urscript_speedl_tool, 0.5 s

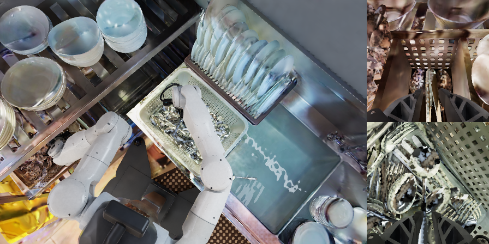R -11 1125 328, -12 98 13, -11 -15 98, 13. L -657 1264 190, -54 74 40, 64 4 77, 20. Camera 1367, 0 98 21, 100 0 0

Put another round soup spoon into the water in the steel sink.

speedl(in_tool([0.036, -0.006, 0.085, 0.00, -0.06, 0.02]), a=5) # right
rq_move(217) # right
speedl(in_tool([0.000, 0.000, 0.000, 0.00, 0.00, 0.00]), a=5) # left
rq_move(189) # left
